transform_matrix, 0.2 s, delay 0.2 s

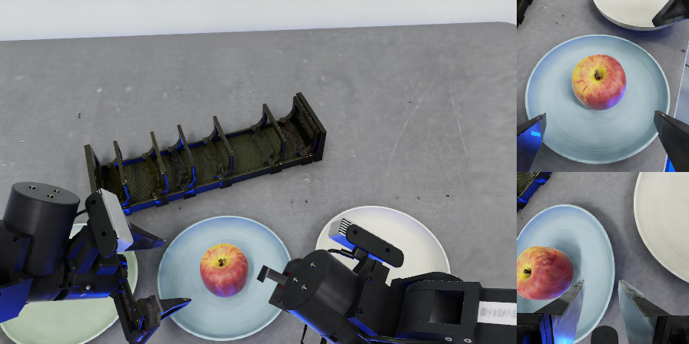R 195 -85 83, 61 25 -75, -27 -83 -49, 29. L 217 85 102, 29 -70 -66, -92 -40 1, 90. Camera -46 -15 621, 63 -4 -78, -6 -100 0
right matrix: 0.747 -0.267 0.608 0.195 -0.498 -0.831 0.248 -0.085 0.439 -0.488 -0.754 0.083; gripper: 0.029
left matrix: 0.269 -0.917 0.295 0.217 -0.598 -0.399 -0.695 0.085 0.755 0.011 -0.656 0.102; gripper: 0.090

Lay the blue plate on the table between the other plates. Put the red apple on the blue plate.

done
